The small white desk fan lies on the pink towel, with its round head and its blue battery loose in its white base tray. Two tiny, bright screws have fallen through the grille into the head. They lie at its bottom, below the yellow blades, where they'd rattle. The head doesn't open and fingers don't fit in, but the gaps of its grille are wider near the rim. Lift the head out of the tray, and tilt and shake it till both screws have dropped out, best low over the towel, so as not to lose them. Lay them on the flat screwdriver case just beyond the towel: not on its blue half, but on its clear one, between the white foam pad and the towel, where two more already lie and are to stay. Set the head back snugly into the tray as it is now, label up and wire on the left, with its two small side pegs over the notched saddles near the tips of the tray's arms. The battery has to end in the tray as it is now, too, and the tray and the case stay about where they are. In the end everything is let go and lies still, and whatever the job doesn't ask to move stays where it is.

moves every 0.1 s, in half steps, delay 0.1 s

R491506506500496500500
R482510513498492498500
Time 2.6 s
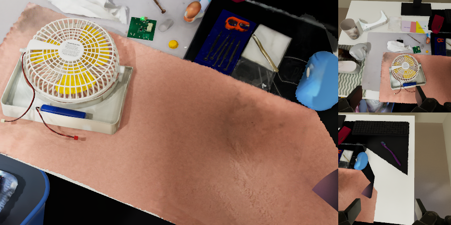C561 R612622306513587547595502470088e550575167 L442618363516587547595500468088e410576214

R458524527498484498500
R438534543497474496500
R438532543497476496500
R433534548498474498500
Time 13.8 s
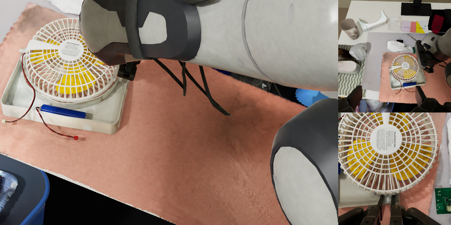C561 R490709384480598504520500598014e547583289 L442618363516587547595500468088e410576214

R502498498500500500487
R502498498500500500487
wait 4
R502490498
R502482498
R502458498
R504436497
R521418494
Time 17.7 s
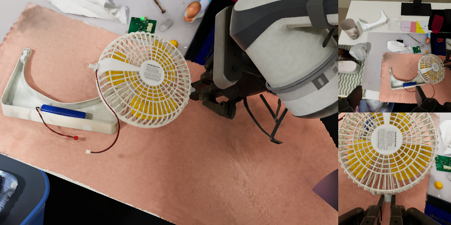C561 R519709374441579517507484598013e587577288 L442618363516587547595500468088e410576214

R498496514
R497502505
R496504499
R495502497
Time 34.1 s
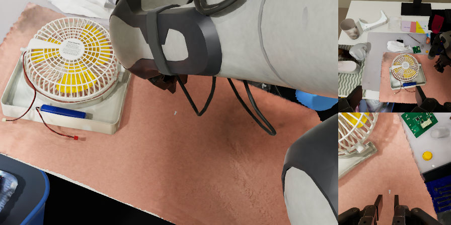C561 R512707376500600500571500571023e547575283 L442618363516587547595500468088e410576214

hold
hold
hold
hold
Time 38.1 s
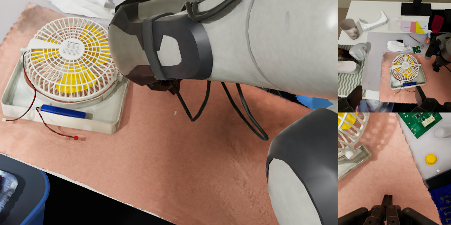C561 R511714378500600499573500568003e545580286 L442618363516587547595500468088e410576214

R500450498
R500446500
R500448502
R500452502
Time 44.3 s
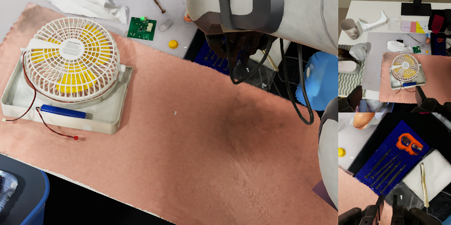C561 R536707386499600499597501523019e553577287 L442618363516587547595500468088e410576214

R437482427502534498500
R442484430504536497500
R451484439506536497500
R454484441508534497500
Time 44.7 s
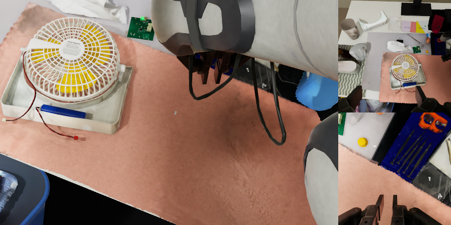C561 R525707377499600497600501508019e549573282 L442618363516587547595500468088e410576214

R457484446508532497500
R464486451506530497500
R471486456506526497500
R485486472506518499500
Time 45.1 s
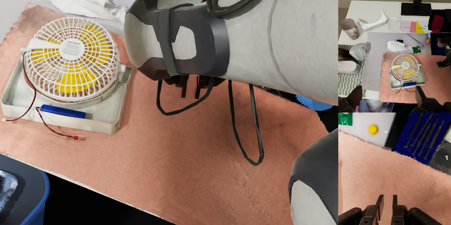C561 R517707370500600497600500495019e546571279 L442618363516587547595500468088e410576214

R492488477508516499500
R494488479508516499500
R494490479508516499500
R490490477506514499500
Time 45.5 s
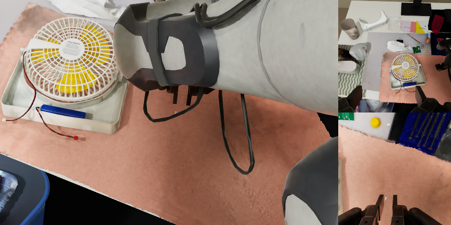C561 R514707368500600497600500490019e545571278 L442618363516587547595500468088e410576214

R490488477506514499500
R493488481506512497500
R495490485508512497500
R498494486508510499500
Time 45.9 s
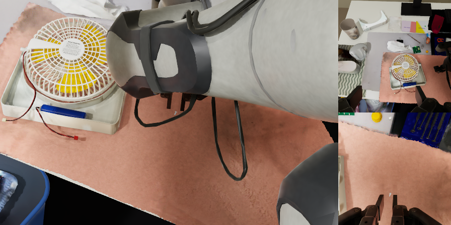C561 R512708366500600497599500487019e544570277 L442618363516587547595500468088e410576214

R502492488508510499500
R506492489506508499500
R507488491506508499500
R507488493506506499500
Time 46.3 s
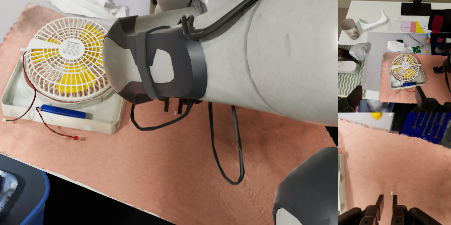C561 R511708365500600497599500485019e544570277 L442618363516587547595500468088e410576214

R507486495506506499500
R507486495506506499500
R505488493506506497500
R503490491
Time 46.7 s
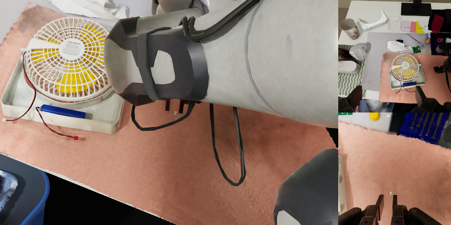C561 R512707365500600499599500483019e543570276 L442618363516587547595500468088e410576214

R501494494
hold
hold
R503502506
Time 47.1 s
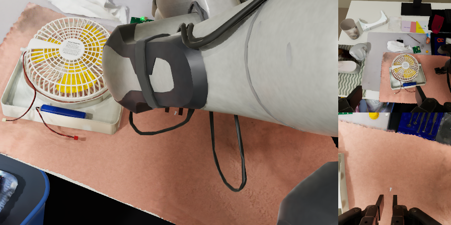C561 R512706364500600500598500482019e543568274 L442618363516587547595500468088e410576214

R503502506
R501502504
R501502504
R501502504
R501502504
R501502504
R501502504
R501508506
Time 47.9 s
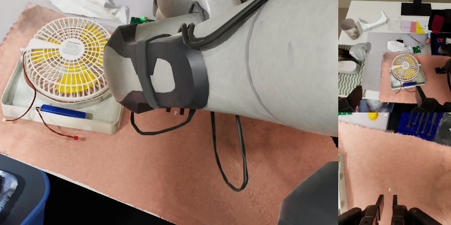C561 R512706364501600500598499482019e543568274 L442618363516587547595500468088e410576214

R499514508500502500500
R502526510500504500500
R502536514500508500500
R502542514500508502500
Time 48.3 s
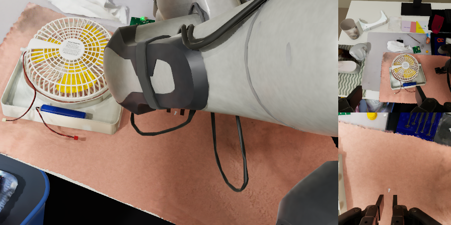C561 R513708364501600500598499481019e543569275 L442618363516587547595500468088e410576214

R501544516500508502500
R498538514498506502500
R494530513
R492520513
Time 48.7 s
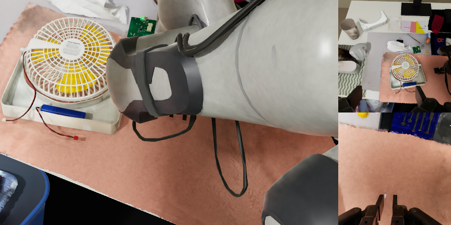C561 R514713365502600500598498479019e542571276 L442618363516587547595500468088e410576214

R490514512
R490510512
R489510510
R489510508
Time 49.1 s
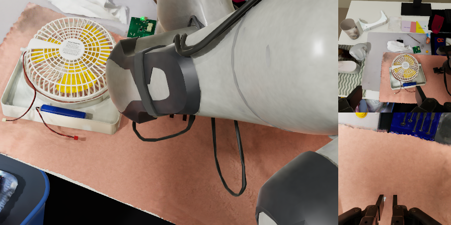C561 R514713365502600500598498479019e541572277 L442618363516587547595500468088e410576214

R489510508
R491510508
R493508505
R494504503500500502482
R498504498500498502482
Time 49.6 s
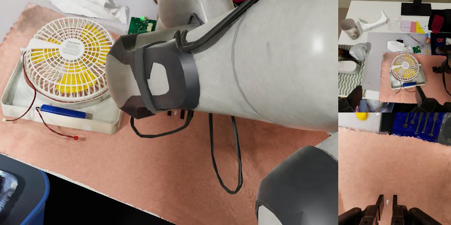C561 R513714367501600500597499477018e542573278 L442618363516587547595500468088e410576214

R499504496500498500483
R501504496
R501504496
R501504496
R501504496
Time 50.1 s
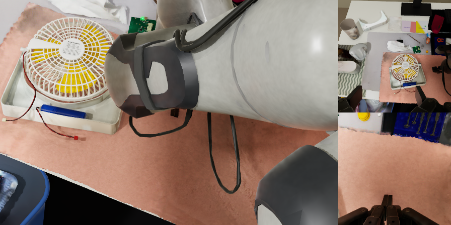C561 R512714367500600500597500477003e542573279 L442618363516587547595500468088e410576214

R501504496
R501504496
R501504496
R501500496
R501496496
R501484496
R501474496
R501464496
R501452496
R501450496
R503446495
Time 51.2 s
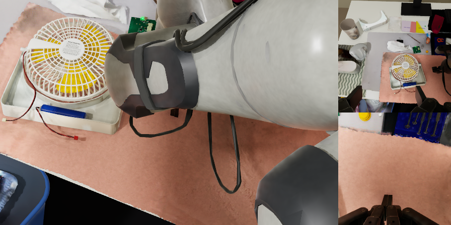C561 R512714367500600500597500478003e542573278 L442618363516587547595500468088e410576214

R503450493
R505454493
R507458493
R507462491
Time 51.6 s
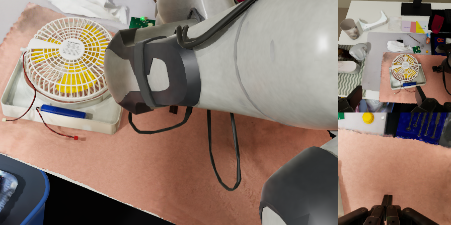C561 R512712367500600501597500478003e542572278 L442618363516587547595500468088e410576214

R507462491
R507462493
R507466493
R507474493
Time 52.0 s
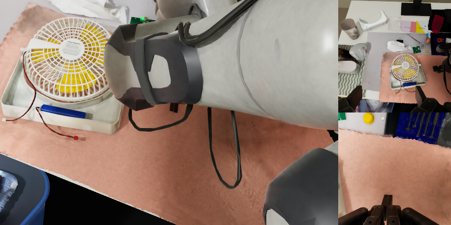C561 R512709367500600500597500478003e543571277 L442618363516587547595500468088e410576214

R505488493
R505500495
R506508497
R504508501
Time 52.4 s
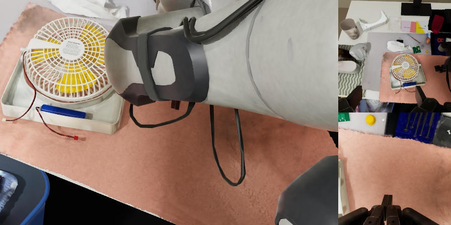C561 R513706366500600499598500478003e543569275 L442618363516587547595500468088e410576214

R501506504
R499504508
R497502509
R497502509
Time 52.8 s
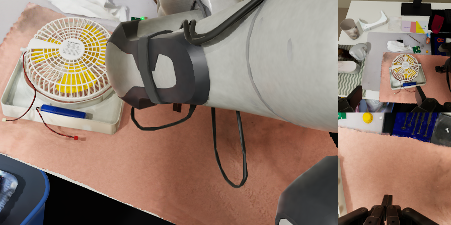C561 R513707365501600499598499478003e543569275 L442618363516587547595500468088e410576214

R497502509
R497502509
R497504507
R497504505
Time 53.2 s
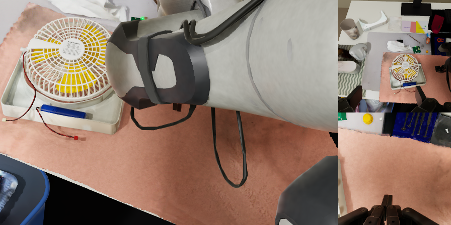C561 R513707366501600500597499478003e543569275 L442618363516587547595500468088e410576214

R497504505
R499504504
R498504502
R498504502
R498502502
R496500503
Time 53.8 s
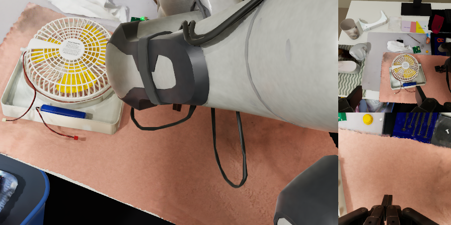C561 R513707366501600500597499478003e543569275 L442618363516587547595500468088e410576214

hold
hold
hold
hold
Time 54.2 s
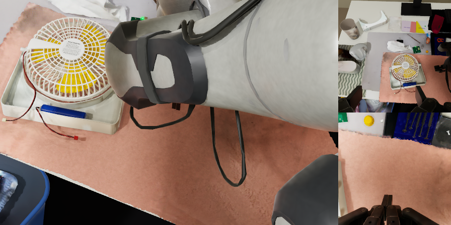C561 R513707367501600500597499478003e543570276 L442618363516587547595500468088e410576214

hold
R511500504
R520500509
R547500525
R571500539
R569500537
R576500540
R577498540
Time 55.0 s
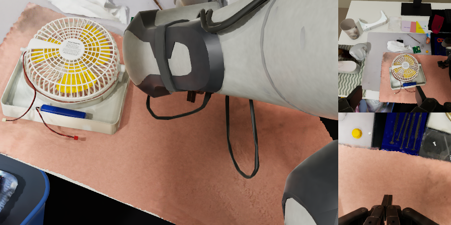C561 R522707372501600501597499476003e546570278 L442618363516587547595500468088e410576214

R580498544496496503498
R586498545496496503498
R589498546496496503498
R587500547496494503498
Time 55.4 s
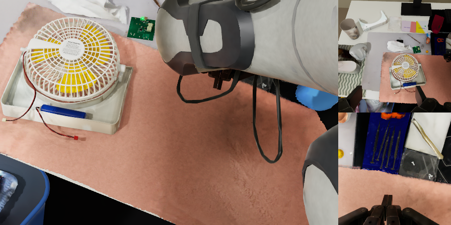C561 R534707379501600502597499475000e550572281 L442618363516587547595500468088e410576214

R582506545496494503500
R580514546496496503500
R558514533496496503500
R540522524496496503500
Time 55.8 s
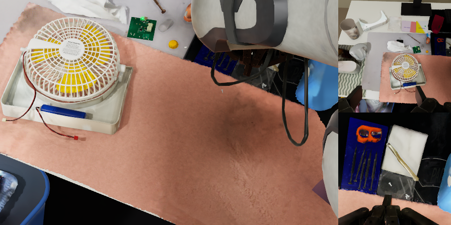C561 R545708385502600502597499476001e553574285 L442618363516587547595500468088e410576214

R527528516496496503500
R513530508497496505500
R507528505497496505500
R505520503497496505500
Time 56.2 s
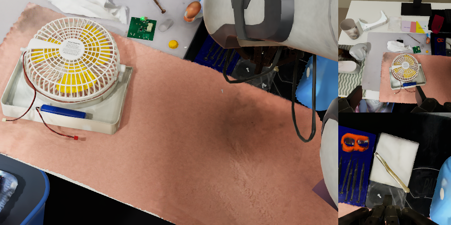C561 R549712387503600501597497476001e554577288 L442618363516587547595500468088e410576214

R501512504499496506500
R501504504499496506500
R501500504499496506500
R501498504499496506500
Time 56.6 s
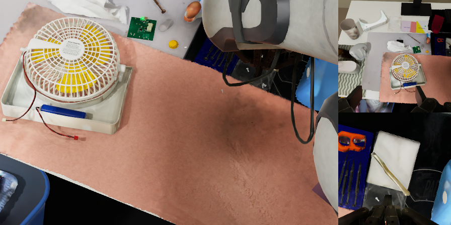C561 R550714387503600500597497476001e554579289 L442618363516587547595500468088e410576214

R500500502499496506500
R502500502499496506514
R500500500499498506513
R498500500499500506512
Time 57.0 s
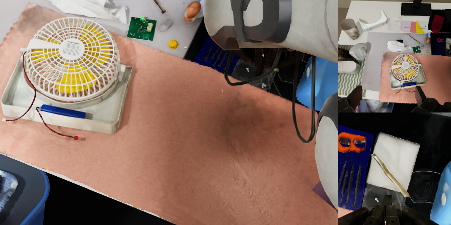C561 R550714387502600500597498478014e555579289 L442618363516587547595500468088e410576214

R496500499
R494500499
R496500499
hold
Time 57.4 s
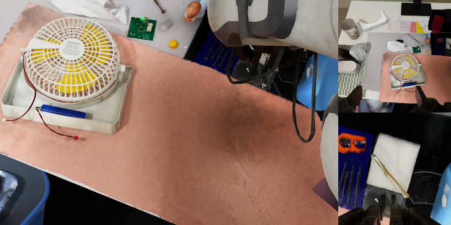C561 R550714388500600500597500478014e555579289 L442618363516587547595500468088e410576214

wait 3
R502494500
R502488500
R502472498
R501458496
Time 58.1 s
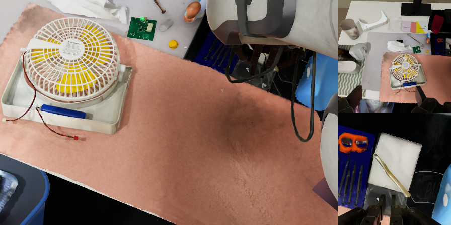C561 R550713388500600500597500478014e555579289 L442618363516587547595500468088e410576214

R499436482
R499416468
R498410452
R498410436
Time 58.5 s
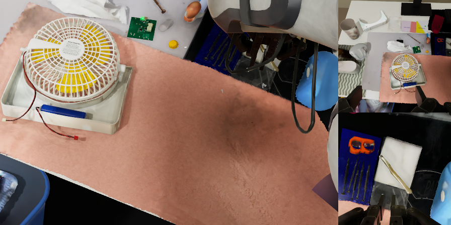C561 R548707388498600500597501478014e556576287 L442618363516587547595500468088e410576214

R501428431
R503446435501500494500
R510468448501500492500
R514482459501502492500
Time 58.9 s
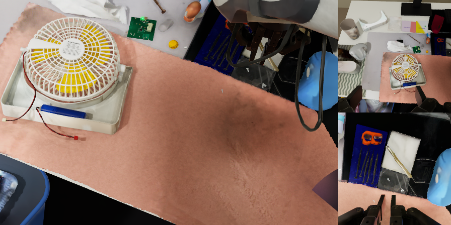C561 R546697383496600500598504478014e557569281 L442618363516587547595500468088e410576214

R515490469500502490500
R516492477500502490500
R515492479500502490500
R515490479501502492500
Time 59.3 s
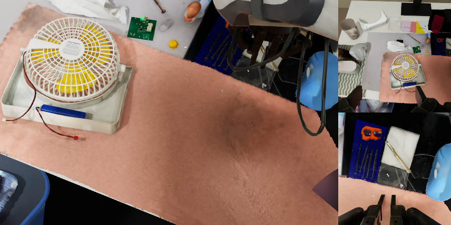C561 R547697381497600499598502478014e557567279 L442618363516587547595500468088e410576214

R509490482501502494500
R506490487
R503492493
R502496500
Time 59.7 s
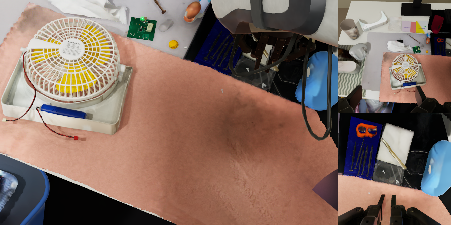C561 R548696379500600499597500478014e557566278 L442618363516587547595500468088e410576214

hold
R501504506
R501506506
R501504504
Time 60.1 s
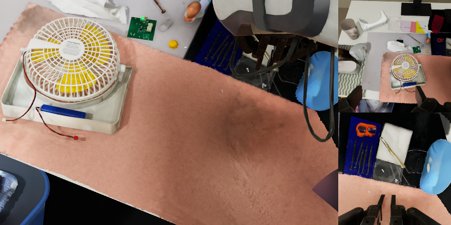C561 R548695378500600499597500477014e557565277 L442618363516587547595500468088e410576214

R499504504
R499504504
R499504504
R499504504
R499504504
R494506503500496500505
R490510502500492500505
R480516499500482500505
